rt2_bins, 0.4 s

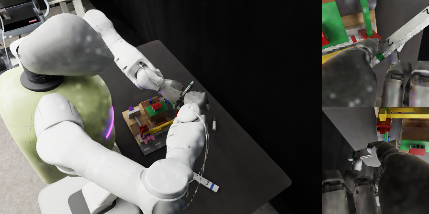R 498 -133 221, 39 27 -88, -71 -52 -48, 21, tips -40 -78 198, -37 -104 196, -20 -74 103, 1 -77 96, 20 -84 87. L 490 -45 161, 54 15 -83, 56 -80 22, 8, tips -40 84 194, -39 100 194, -20 74 102, 0 76 96, 18 82 86. Camera 68 -598 1023, 30 52 -80, 86 -50 0

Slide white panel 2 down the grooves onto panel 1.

0 128 128 128 128 128 128 193 128 128 128 128 128 128 128 128 128 128 128 128 128 128 128 35 114 118 140 145 53 255 128 128 128 128 128 128 128 128 128 128 128 128 128 128 128
